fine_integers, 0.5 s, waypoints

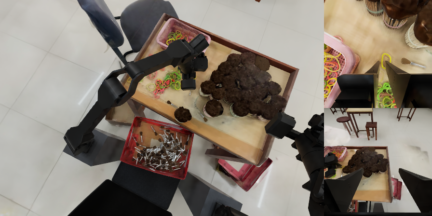R 349 -307 439, 76 -1 -65, 0 -100 1, 86. L 486 33 169, 22 -29 -93, -90 -43 -8, 13. Camera 106 10 921, 22 9 -97, 44 -90 1
34936,-30699,43863,28439,45,13118,8593,48584,3286,16935,25006,-16041,5195,1293

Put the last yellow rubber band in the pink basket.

34942,-30672,43883,28442,44,13132,8593,48641,3321,16447,25011,-16044,5171,1450
